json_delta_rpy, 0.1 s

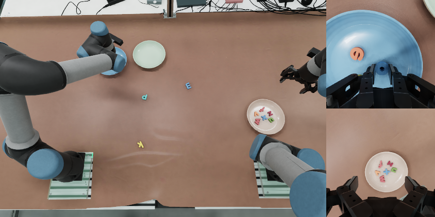R 330 -518 255, 0 0 -100, -58 -82 0, 85. L 602 350 31, -1 0 -100, -55 -84 0, 24. Camera -50 36 1046, 33 2 -94, 0 -100 -2

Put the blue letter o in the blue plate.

{"left": {"position": {"x": 5.6, "y": -5.3, "z": 12.3}, "rotation": {"roll": -1.9, "pitch": 0.9, "yaw": 0.9}, "grip": 0.43}}
